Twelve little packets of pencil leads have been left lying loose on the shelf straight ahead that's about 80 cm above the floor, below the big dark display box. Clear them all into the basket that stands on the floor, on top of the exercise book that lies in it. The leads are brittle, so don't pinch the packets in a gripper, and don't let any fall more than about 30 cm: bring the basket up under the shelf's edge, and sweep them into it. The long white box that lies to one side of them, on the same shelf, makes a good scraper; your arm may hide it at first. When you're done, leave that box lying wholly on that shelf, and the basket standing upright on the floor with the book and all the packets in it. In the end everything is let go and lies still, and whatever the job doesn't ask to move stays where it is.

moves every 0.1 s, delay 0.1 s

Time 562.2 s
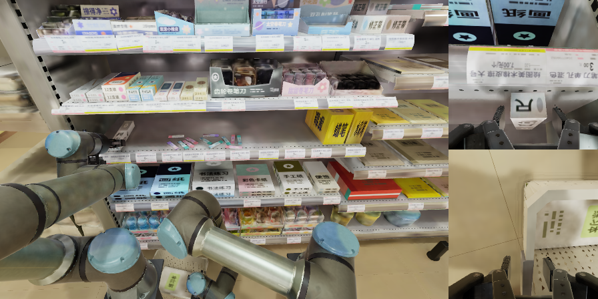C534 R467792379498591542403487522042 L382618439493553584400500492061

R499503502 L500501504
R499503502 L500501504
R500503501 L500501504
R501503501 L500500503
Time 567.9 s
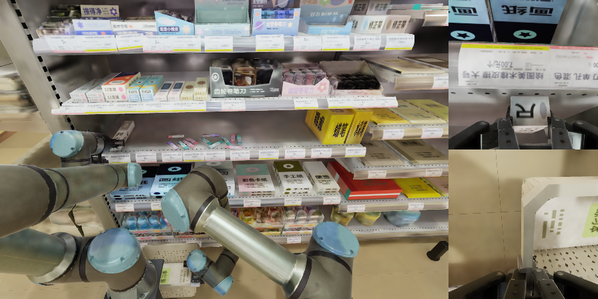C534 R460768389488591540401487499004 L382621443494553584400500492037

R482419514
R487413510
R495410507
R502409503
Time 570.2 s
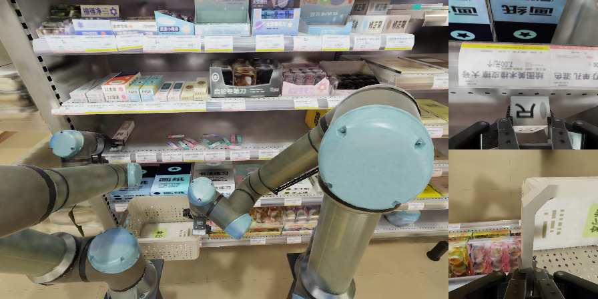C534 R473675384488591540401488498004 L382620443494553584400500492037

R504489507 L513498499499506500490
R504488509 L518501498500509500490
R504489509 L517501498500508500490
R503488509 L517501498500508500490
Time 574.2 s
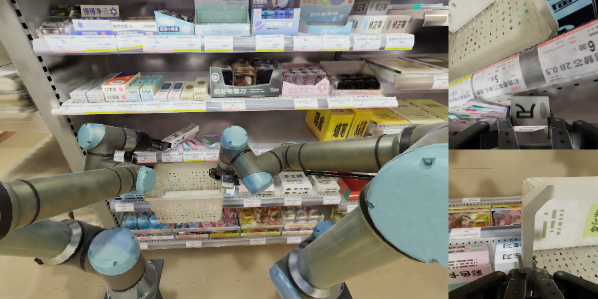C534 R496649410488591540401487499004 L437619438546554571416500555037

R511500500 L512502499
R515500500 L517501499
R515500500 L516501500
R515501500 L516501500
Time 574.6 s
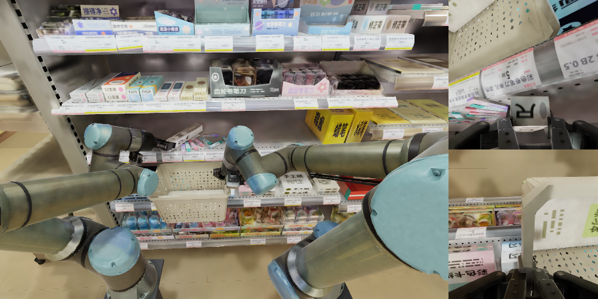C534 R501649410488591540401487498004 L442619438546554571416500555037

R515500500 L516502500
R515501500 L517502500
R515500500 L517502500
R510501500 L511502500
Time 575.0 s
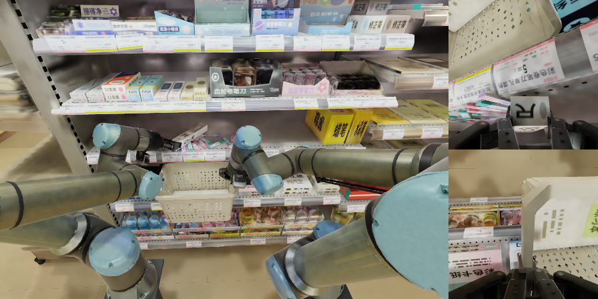C534 R506649410488591540401487498004 L448619439546554571416500555037

R510500499 L511501499
R511501499 L512501499
R516500500 L517502499
R515500500 L516502499
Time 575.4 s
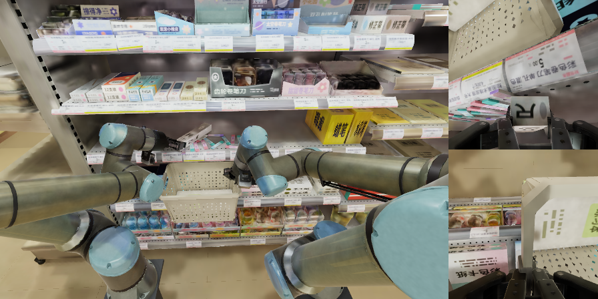C534 R510649410488591540401487498004 L453619439546554571416500555037

R516500500 L516502499499501500490
R513501500 L514502499
R514501500 L512501498500505500490
R514501500 L511501495500509501490
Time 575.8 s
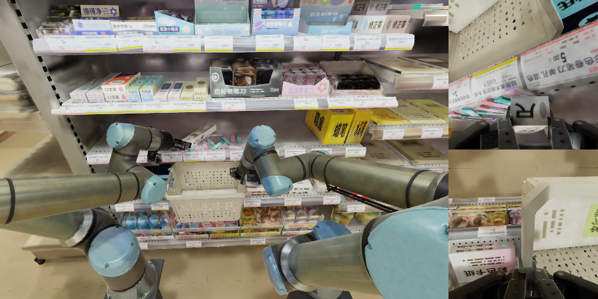C534 R516649410488591541401487498004 L458620438547554570417501556037

R514500500 L509501494500510501490
R514500500 L507501491500512500490
R515501500 L504501489500516500490
R513501500 L502500490500515500490
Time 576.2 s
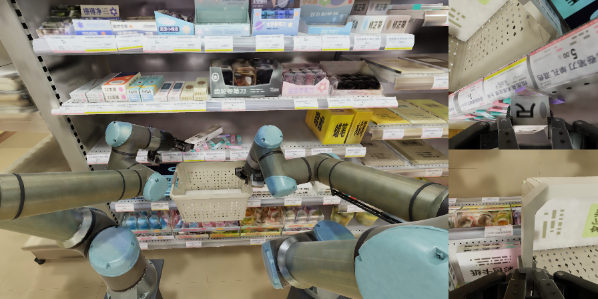C534 R521649410488591541401487498004 L461620436556554563425500567037

R512501500 L502500490500514500490
R513500499 L503501488500515500490
R513501499 L502501489500514500490
R513501500 L501501489500514500490
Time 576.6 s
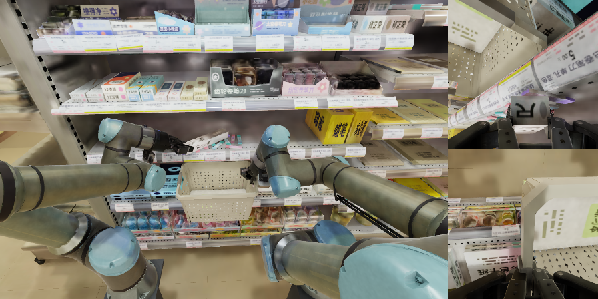C534 R527649410488591541401487499004 L462620431569554549442500582037

R513501500 L501501488500514500490
R515500500 L501501486500515500490
R514500500 L502500486499515500490
R515500500 L501500486499515500490
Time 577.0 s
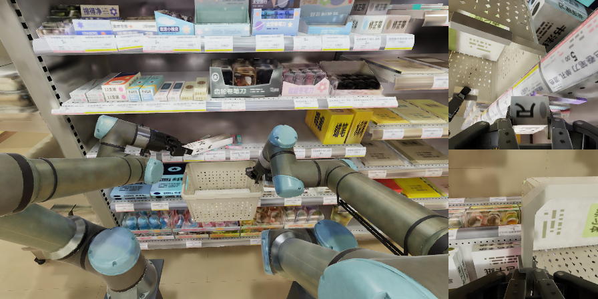C534 R531649410488591541401487498004 L463620427575554538456500590037

R515501500 L501500486500515500490
R513501500 L501501488500511500490
R510501500 L501501491500508500490
R506500499 L501501501500496500490
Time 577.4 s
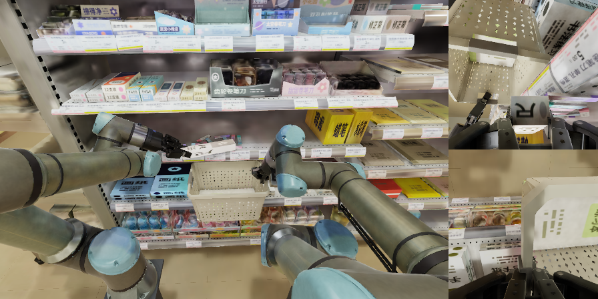C534 R536649411488591541401488499004 L463620422581554524471500596037

R503500499 L501500509500485500490
R502501499 L502501514500477500490
R502501500 L501500514500477500490
R503501500 L501501514500478500490
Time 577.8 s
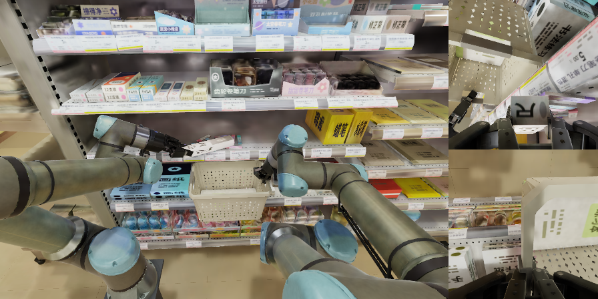C534 R538649410488591541401488498004 L463620425575554539454500589037

R502500500 L501501514499478500490
R502500499 L501501514499478500490
R502501499 L501501514500478500490
R504501500 L503501514500478500490
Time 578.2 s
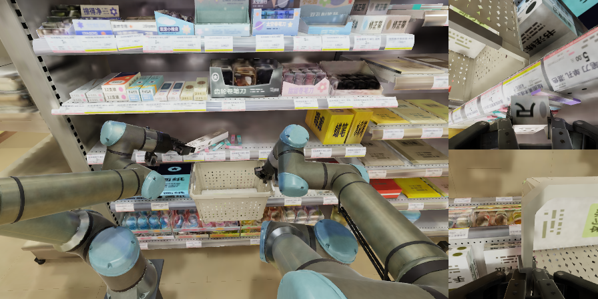C534 R539649410488591541401488498004 L463620431561554558431500572037

R505501500 L506501514500478500490
R507500500 L510501511500482500490
R508500499 L512501508500487500490
R506501500 L509501504500494500490
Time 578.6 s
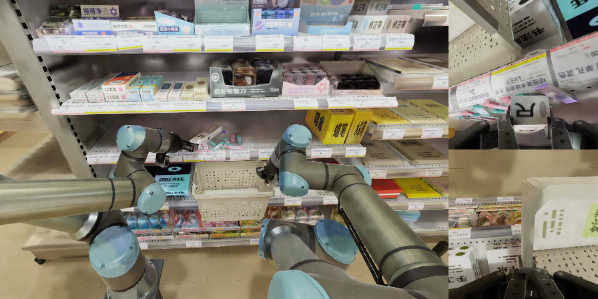C534 R541649411488591541401488498004 L466619436544554572415500552037

R506501499 L510501502
R507501500 L513501501
R509500500 L517501500499501501490
R508501500 L517501500499502501490
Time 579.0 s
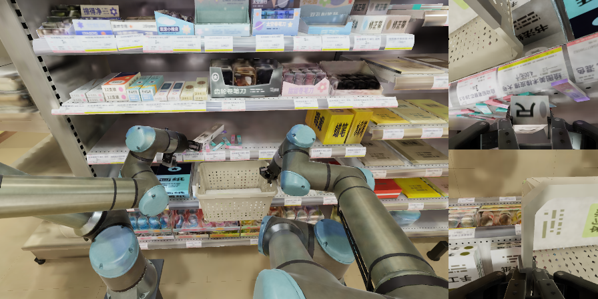C534 R544649411488591541401488499004 L470619436541554573413500549037

R509501499 L517501500
R509501499 L517501500
R509500500 L517501500500501500490
R508500500 L517501500
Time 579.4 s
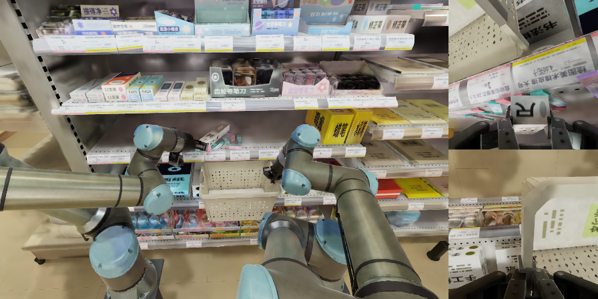C534 R547649411488591541401488499004 L476619436542555572414500551037

R506500500 L512501500
R506500500 L511501500500502500490
R507500500 L513501501
R509500500 L517501501
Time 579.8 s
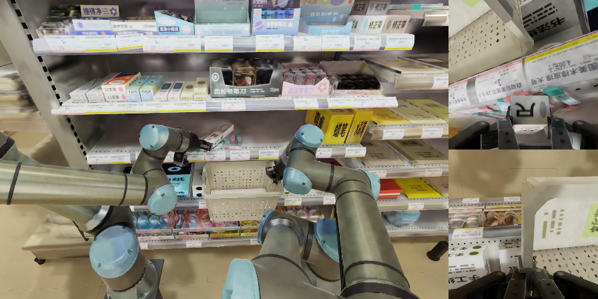C534 R550650411488591540401488499004 L482619437544554571415500552037

R509500500 L517501500500502500490
R509500500 L517501500
R509499500 L517501500
R509499501 L517501500500502501490
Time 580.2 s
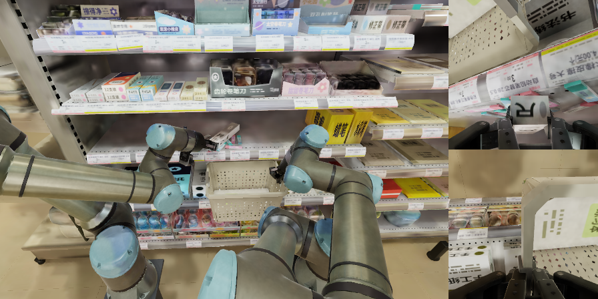C534 R553650411488591540401487499004 L487619437545554571416500554037

R509499501 L517501500
R506500501 L512501499
R506499500 L512501499500502500490
R506499500 L512501499500503500490
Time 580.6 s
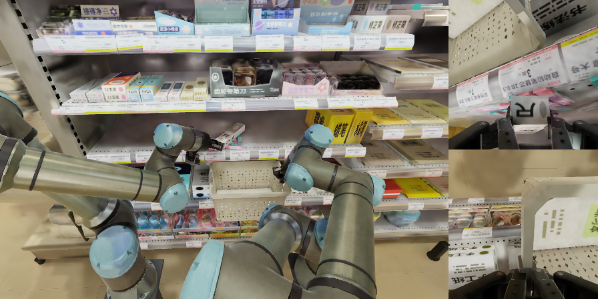C534 R556650411488591540401487498004 L492619437546554570417500555037

R509499500 L517501499500504500490
R507499500 L515501499
R506499501 L515501496500507500490
R504499501 L515501493499512500490
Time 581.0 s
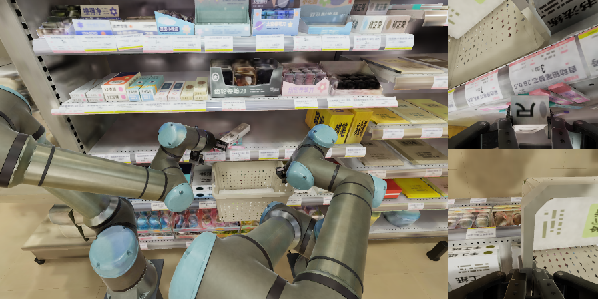C534 R559650411488591540401487499004 L498619436550554568419500559037

R503499501 L512501494500512500490
R502499500 L510501492500513500490
L509501491500515500490
L507501491500515501490
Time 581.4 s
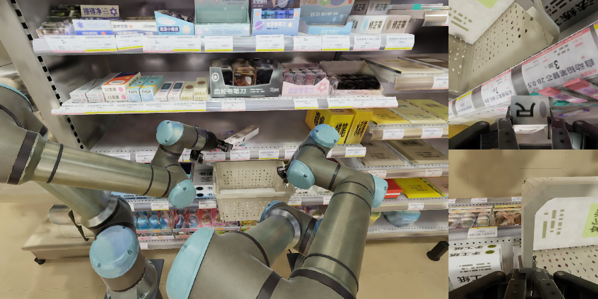C534 R560650411488591540401487499004 L502619434560554559429500571037

L507501492500513501490
L506501491500512500490
L506501491500513500490
L504501493500510500490
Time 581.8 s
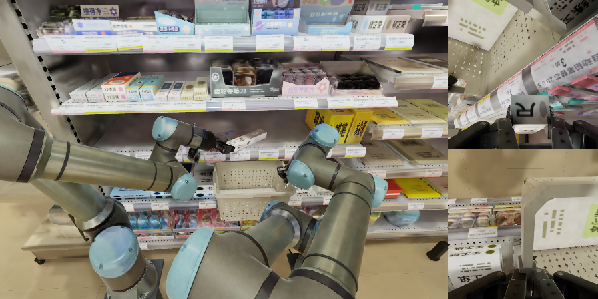C534 R560649411488591540401487498004 L504619430569554548443500582037

L503501494500508501490
L503501493500507500490
L503501493500508500490
L503501494500508500490
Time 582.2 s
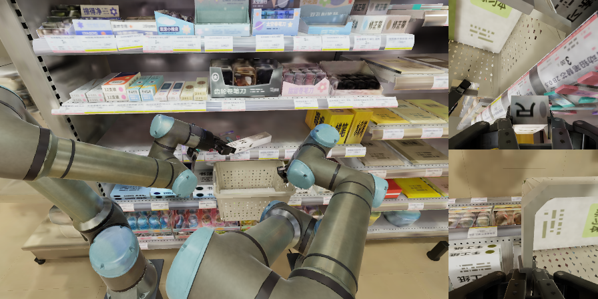C534 R560649411488591540401487498004 L505619428574554540452500588037

L502501495499507500490
L502501495500506500490
L501501496500504500490
L502501496500504501490
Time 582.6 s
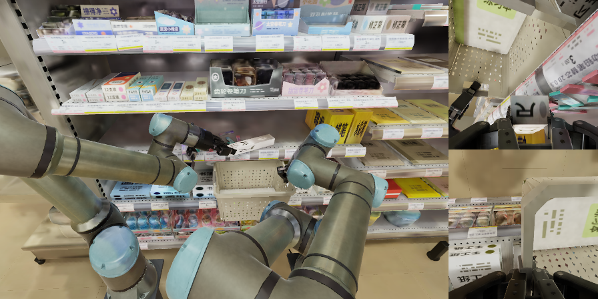C534 R560649411488591540401487498004 L506619426577554534460500592037

L502501496499504501490
L502501496500504500490
L501501497500503500490
L501501497500503500490
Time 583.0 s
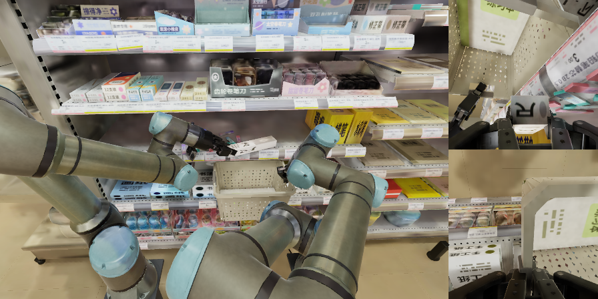C534 R560649411488591540401487498004 L507619425578554530464500593037

L500502497500503500490
L501501497500504500490
L501501497500503500490
L501501497499503501490
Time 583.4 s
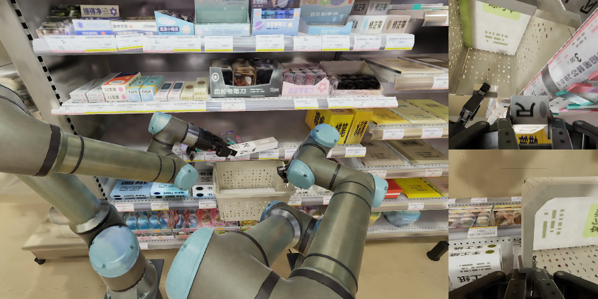C534 R560649411488591540401487498004 L507619424580554527468500595037

L501501497500503500490
L501501497500504500490
L501501497500503500490
L501501497500503500490
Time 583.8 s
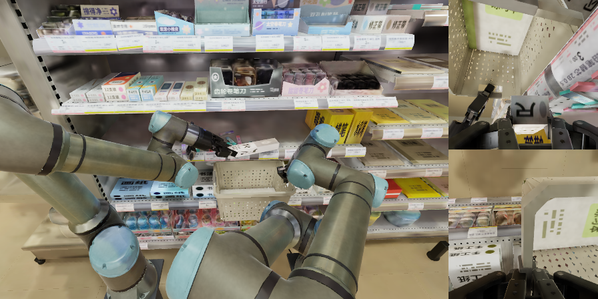C534 R560649411488591540401487498004 L507620423581554524472500596037

L501500498
hold
hold
hold
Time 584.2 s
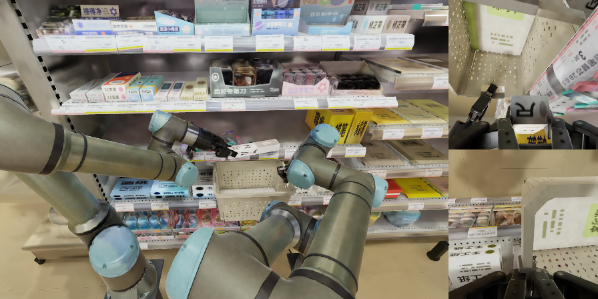C534 R560649411488591540401487498004 L508620422581554522474500597037

hold
R498500500 L498499500500499501490
R496500500 L496497501500497501490
R491500500 L491496503500495500490
R488501499 L487498505499493500490
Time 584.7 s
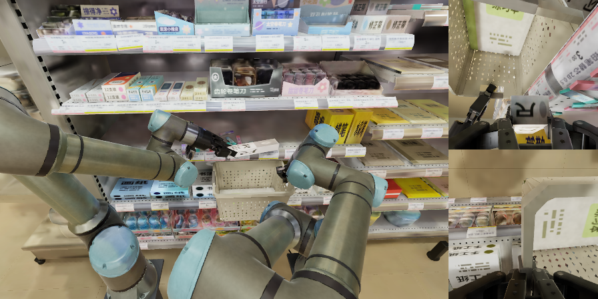C534 R559649411488591540401487498004 L507619422580555524472500596037

R486501499 L484500506500492500490
R486502499 L484501506500492500490
R486501499 L484501506500493500490
R490501499 L489500504500495500490
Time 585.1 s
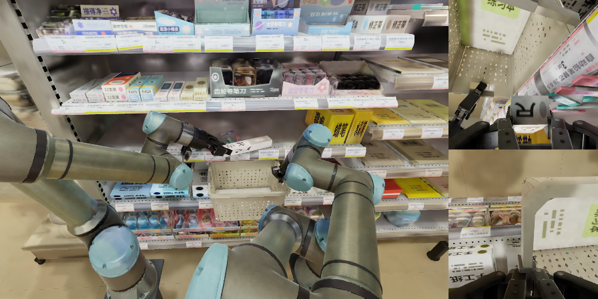C534 R554649411488591540401487498004 L501619425578554531463500593037

R490501499 L488500504500494500490
R489501500 L487500504500493500490
R485501499 L484500506500492500490
R486501499 L484500506500493500490
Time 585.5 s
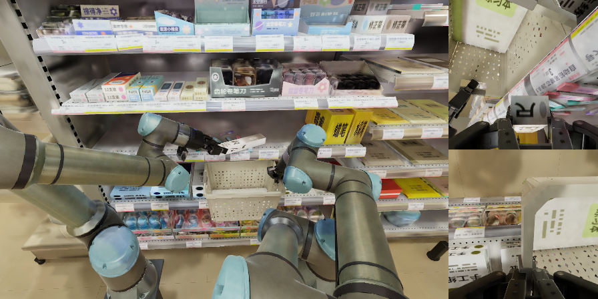C534 R550649411488591540401487498004 L497618427575554538455500589037

R486501499 L484501506500493500490
R489502500 L487500505500494500490
R489502500 L487501504500494500490
R488501499 L486501504499495500490
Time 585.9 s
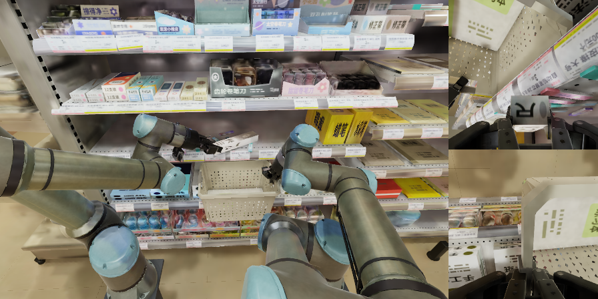C534 R545649411488591540401487498004 L491618429571554544447500585037

R485501499 L484501504500494500490
R485500499 L484500505500494500490
R486500500 L484500505500494500490
R486499500 L484500505500494500490
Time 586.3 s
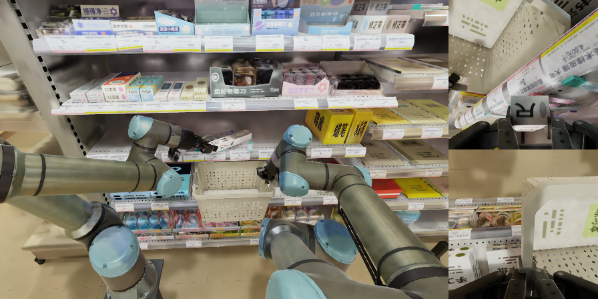C534 R540650410488591540401487498004 L486618430568554549442500581037

R488500500 L485501504500494500490
R487499500 L485501504500495500490
R487500500 L485501504499496500490
R485499500 L483501504500496500490
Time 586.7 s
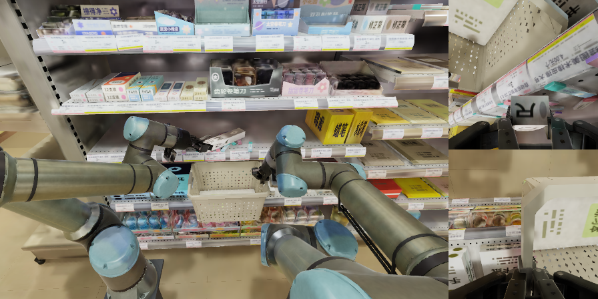C534 R535650410488591540401487498004 L481618432565554553437500577037

R486500500 L484501503500496500490
R485499500 L483501503500496500490
R485500500 L483501504500496500490
R485499500 L483502503500496500490
